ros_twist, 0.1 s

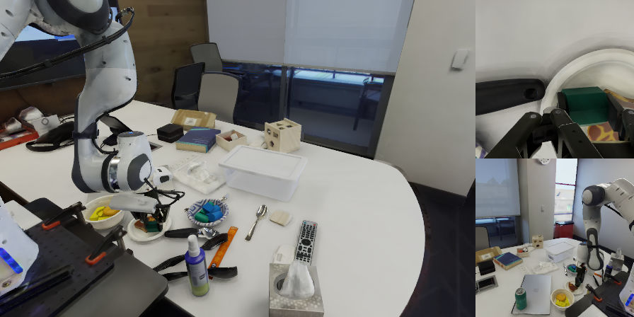R 365 -20 32, 0 0 -100, -39 92 0, 44. Camera -45 -646 659, 73 49 -48, 54 -84 -3

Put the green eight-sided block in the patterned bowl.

twist: {linear: {x: 0.025, y: -0.012, z: 0.158}, angular: {x: 0.01, y: -0.03, z: -0.27}}
gripper: {position: 0.030}
